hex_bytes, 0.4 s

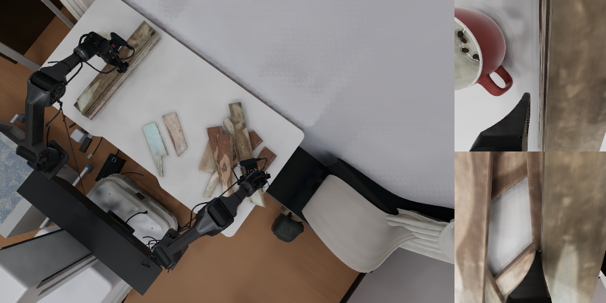R 112 1407 -11, 0 100 -1, 97 1 22, 62. L -492 1341 501, -2 100 0, 79 1 -61, 89. Camera 1443, 0 100 8, 100 0 0

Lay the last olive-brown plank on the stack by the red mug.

805801800800800800C978008057E180180A7F917D
